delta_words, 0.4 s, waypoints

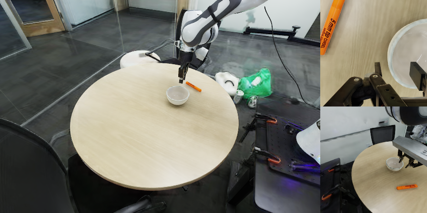R 124 563 779, -7 98 -18, -37 -19 -91, 46. Camera 669, 0 71 71, 100 1 0

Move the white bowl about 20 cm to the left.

R left 4 down 52 near 8 tipaway 0 open 1
